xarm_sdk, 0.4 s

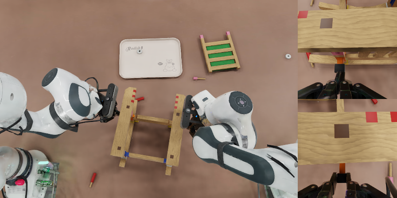R 151 -146 93, 7 24 -97, 98 -20 2, 19. L 203 158 95, -8 -47 -88, -98 18 -1, 0. Camera -82 7 1034, 35 2 -94, -1 -100 -2
right.set_servo_cartesian([151.3, -145.5, 93.4, 178.9, -14.5, 78.6])
right.set_gripper_position(194)
left.set_servo_cartesian([203.3, 158.2, 94.7, -179.6, -28.1, -100.5])
left.set_gripper_position(0)

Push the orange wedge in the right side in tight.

right.set_servo_cartesian([150.5, -130.9, 96.2, 179.8, -14.9, 78.4])
right.set_gripper_position(1)
